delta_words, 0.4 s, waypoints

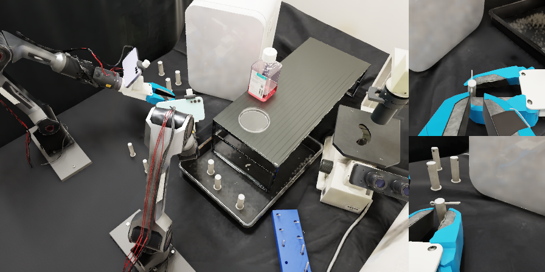R -82 875 829, -7 33 94, 100 0 8, 20. L -116 816 812, 82 54 16, 22 -3 -98, 13. Camera 904, 0 79 62, 100 0 0

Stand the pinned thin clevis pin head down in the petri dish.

R right 2 up 7 near 1 tipaway 2 close 1 L left 5 down 1 away 3 ccw 1 tipleft 1 open 1
